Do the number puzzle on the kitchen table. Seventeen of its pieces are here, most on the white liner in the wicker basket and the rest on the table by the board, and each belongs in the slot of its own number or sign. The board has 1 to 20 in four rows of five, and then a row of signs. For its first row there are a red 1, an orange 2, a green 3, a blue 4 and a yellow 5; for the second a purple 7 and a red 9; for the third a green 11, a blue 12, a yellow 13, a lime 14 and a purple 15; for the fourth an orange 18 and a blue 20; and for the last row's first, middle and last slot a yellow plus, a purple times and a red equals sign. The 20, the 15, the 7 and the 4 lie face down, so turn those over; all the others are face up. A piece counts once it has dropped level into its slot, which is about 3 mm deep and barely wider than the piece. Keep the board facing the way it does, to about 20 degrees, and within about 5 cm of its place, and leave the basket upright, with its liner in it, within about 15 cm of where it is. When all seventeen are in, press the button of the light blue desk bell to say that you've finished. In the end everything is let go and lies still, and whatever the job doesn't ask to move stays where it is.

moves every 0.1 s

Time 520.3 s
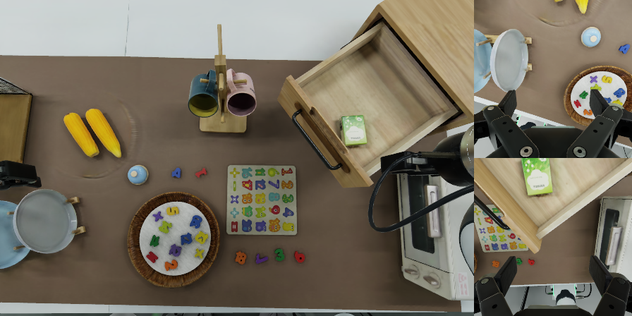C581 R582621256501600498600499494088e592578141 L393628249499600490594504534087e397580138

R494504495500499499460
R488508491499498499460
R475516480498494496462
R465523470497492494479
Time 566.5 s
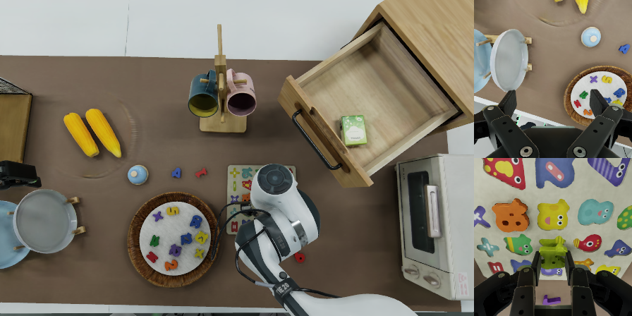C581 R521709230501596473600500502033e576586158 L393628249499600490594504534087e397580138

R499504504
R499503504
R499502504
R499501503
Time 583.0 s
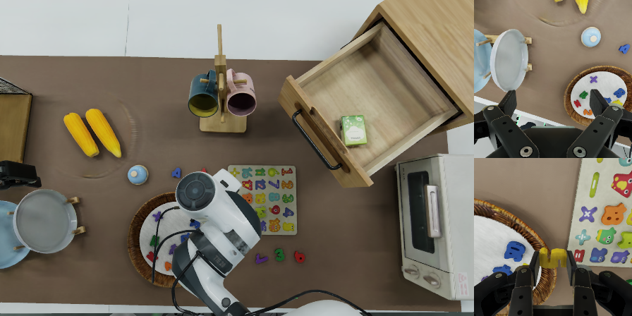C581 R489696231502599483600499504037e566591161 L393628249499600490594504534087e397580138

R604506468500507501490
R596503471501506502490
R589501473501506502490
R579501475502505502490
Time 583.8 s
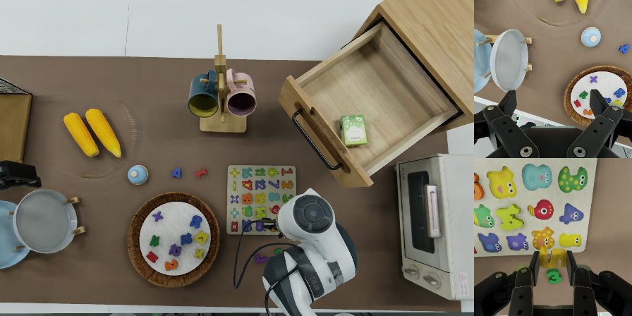C581 R537700221500598482600498494037e584578139 L393628249499600490594504534087e397580138

R527517490
R513519493
R504519495
R499514497
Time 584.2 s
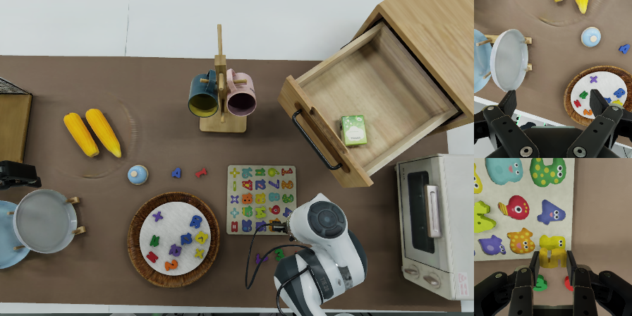C581 R543706218500598483600499493037e586578137 L393628249499600490594504534087e397580138

R497511500
R496508501
R495507501
R495505501
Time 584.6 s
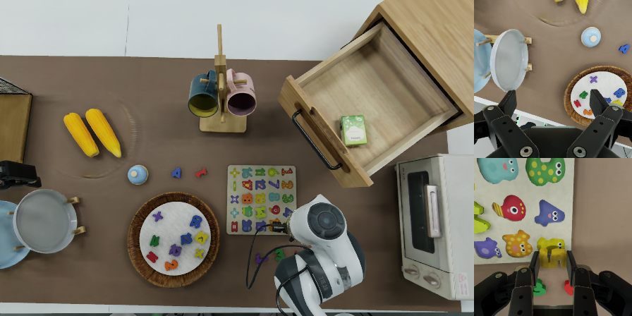C581 R543708218500599483600499493037e585578138 L393628249499600490594504534087e397580138

R495504501
R495503501
R495502501
R495502501
R495502502
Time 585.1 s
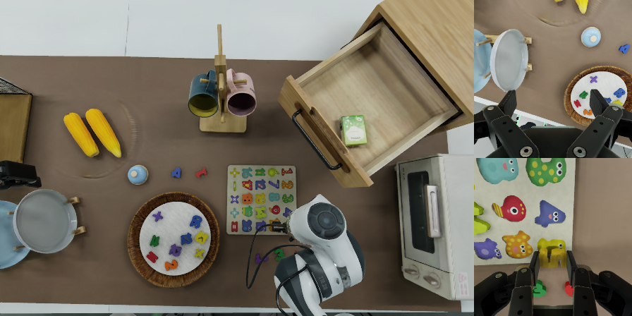C581 R543708218499599483600499493037e585578138 L393628249499600490594504534087e397580138

R496502501
R497501501
R498500501
hold
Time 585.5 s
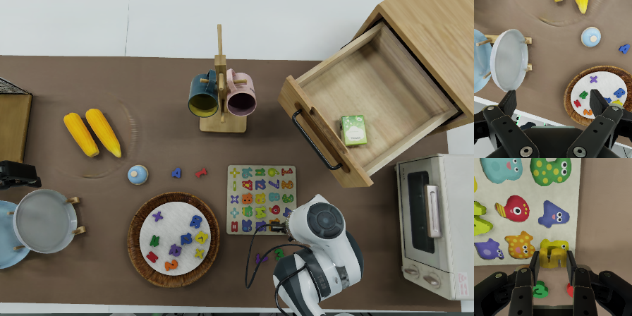C581 R542709218499599483600500494037e585578139 L393628249499600490594504534087e397580138

hold
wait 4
R500500503
R502502504
R502503504
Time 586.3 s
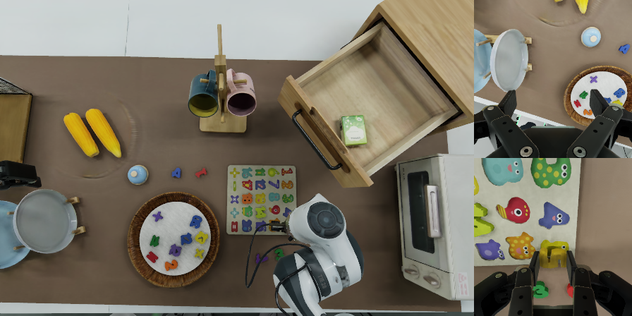C581 R542709219498599483600500493037e585578139 L393628249499600490594504534087e397580138

R502504503
R501504503
R500503502
R500502502
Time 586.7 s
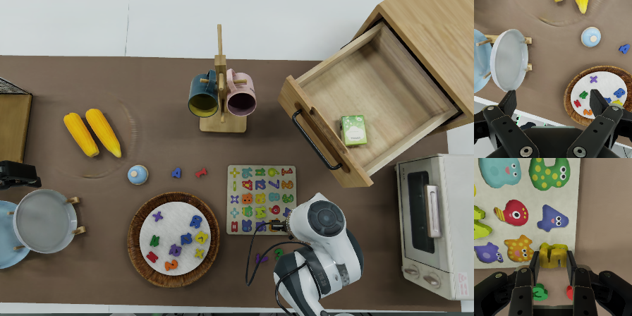C581 R543710219498599483600501493037e585578140 L393628249499600490594504534087e397580138

R501502502
R501502502
R501502502
R501501501
R501501501
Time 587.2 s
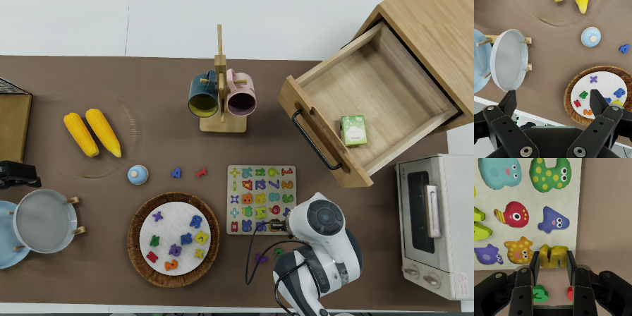C581 R542710219498599483600501493037e585578140 L393628249499600490594504534087e397580138

R502501501
R502501501
R502501501
hold
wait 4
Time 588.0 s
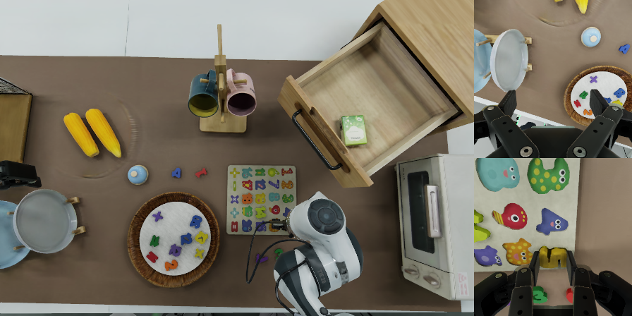C581 R543711220498599483600501493037e585578141 L393628249499600490594504534087e397580138

R500500500501501499514
R500500500501501499508
R500500500500501499508
hold
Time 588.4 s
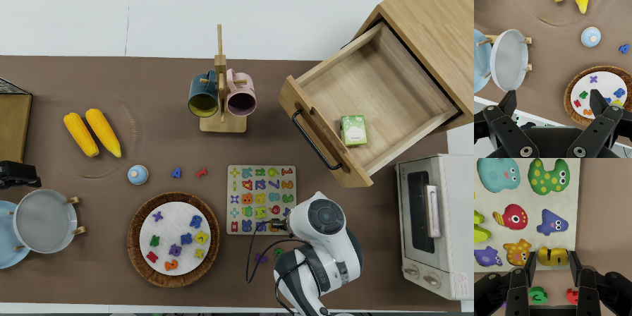C581 R543710220498599483600501493045e585578141 L393628249499600490594504534087e397580138

hold
hold
hold
hold
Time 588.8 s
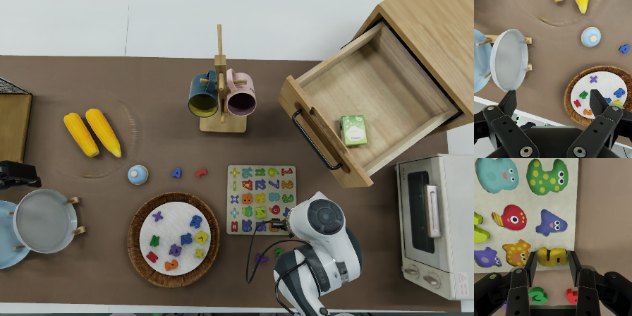C581 R543711220499599483600500493045e585578141 L393628249499600490594504534087e397580138

hold
hold
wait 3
R501496500
R501494499
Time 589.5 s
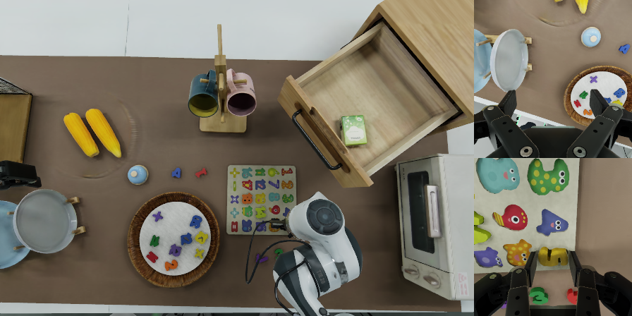C581 R543710220499599483600500492045e584578141 L393628249499600490594504534087e397580138

R501491499501499500500
R501489498
R502489497503500500500
R502488496505500500500
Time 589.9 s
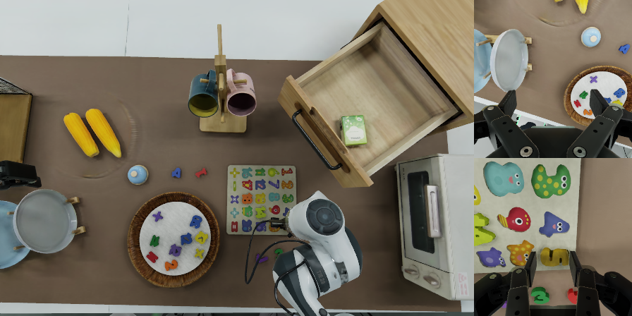C581 R542709221499599485600500493045e585578140 L393628249499600490594504534087e397580138

R503489495507500500500
R503492494509500500500
R504496492511500500460
R504499491511500500460
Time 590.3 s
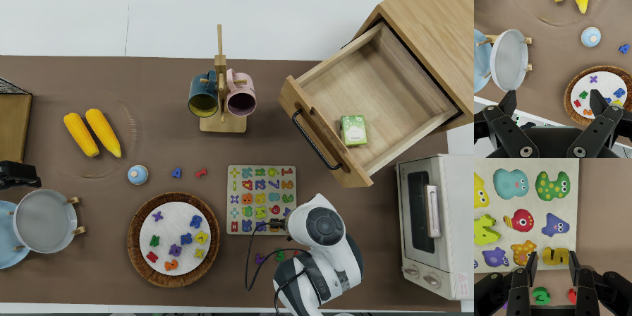C581 R542708222500600491600500493034e585578137 L393628249499600490594504534087e397580138

R504501491510500500460
R504501491508500500475
R505502492507500500491
R504502493505500501500
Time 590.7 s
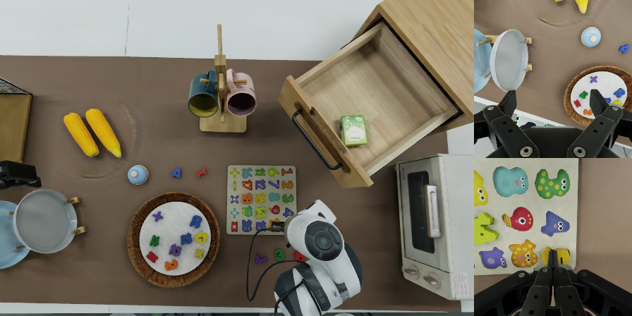C581 R542709221500600497600500493001e586577135 L393628249499600490594504534087e397580138

R504502494504500501500
R504501494503500501500
R503501495503500501500
R503501495503500500500
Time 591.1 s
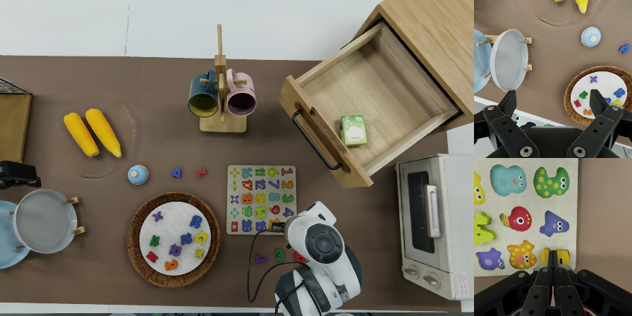C581 R542710221500600498600500493001e586577135 L393628249499600490594504534087e397580138

R503502495
R503502495
R503502495
R503502495
